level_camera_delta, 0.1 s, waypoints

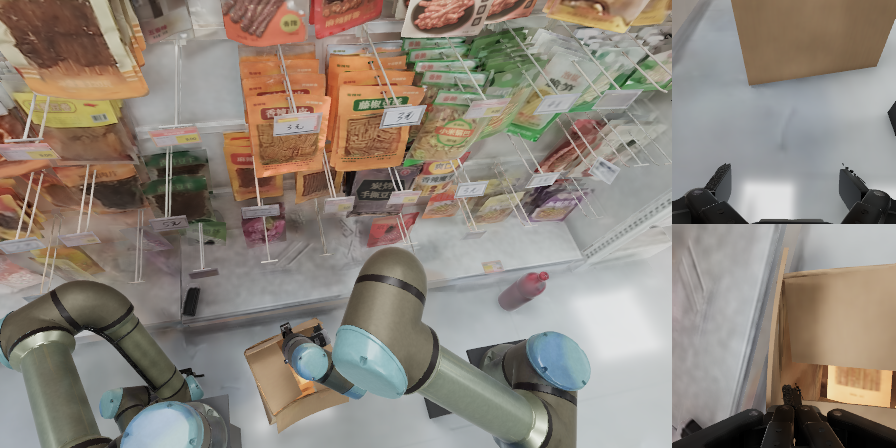R -29 1207 289, -20 91 37, 42 42 -80, 0. L -310 1483 183, 63 75 21, 23 7 -97, 88. Camera 1539, 8 86 50, 100 -9 0

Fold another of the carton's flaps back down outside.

R489492518499500499500 L500500500500500500500
